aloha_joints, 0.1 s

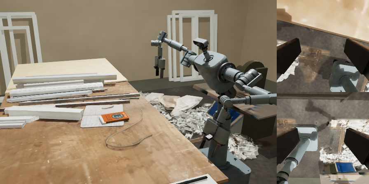R joints 64 37 -6 -114 114 98 62, 446 -371 174, 0 0 -100, 0 -100 0, 87. L joints -90 -1 62 -114 -81 68 -38, 597 648 11, 30 -4 -95, 21 -97 11, 88. Base. Head 0 31. Camera 1399 1671 830, -32 -88 -34, -94 34 0
[-1.576, -0.018, 1.087, -1.990, -1.420, 1.179, -0.669, 0.99, 1.121, 0.646, -0.113, -1.993, 1.986, 1.717, 1.077, 0.99, 0.000, 0.000, 0.000, 0.000, 0.544]

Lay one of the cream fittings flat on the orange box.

[-1.666, 0.136, 1.115, -2.024, -1.584, 1.224, -0.714, 1.00, 1.121, 0.646, -0.113, -1.993, 1.986, 1.717, 1.077, 0.99, 0.000, 0.000, -0.001, 0.000, 0.544]
